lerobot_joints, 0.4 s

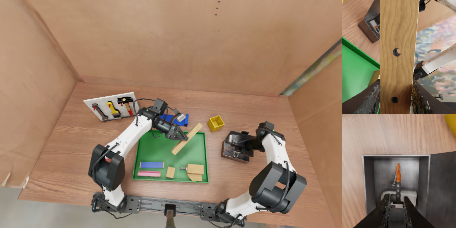R joints -25 107 76 -61 -16 -105, 318 -349 74, 9 26 -96, 98 -19 4, 13. L joints -23 108 89 -55 68 16, 305 -42 218, -26 -90 -35, -59 -14 79, 39. Camera 62 10 881, 48 3 -87, 8 -100 1
{"right_j1.pos": -25.4, "right_j2.pos": 106.8, "right_j3.pos": 76.5, "right_j4.pos": -61.5, "right_j5.pos": -16.0, "right_j6.pos": -104.8, "right_grip.pos": 13, "left_j1.pos": -22.6, "left_j2.pos": 108.0, "left_j3.pos": 89.0, "left_j4.pos": -54.6, "left_j5.pos": 67.8, "left_j6.pos": 16.0, "left_grip.pos": 40}

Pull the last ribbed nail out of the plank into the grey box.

{"right_j1.pos": -25.6, "right_j2.pos": 109.3, "right_j3.pos": 72.5, "right_j4.pos": -57.4, "right_j5.pos": -14.4, "right_j6.pos": -105.1, "right_grip.pos": 10, "left_j1.pos": -22.6, "left_j2.pos": 108.0, "left_j3.pos": 89.0, "left_j4.pos": -54.6, "left_j5.pos": 67.8, "left_j6.pos": 16.0, "left_grip.pos": 0}
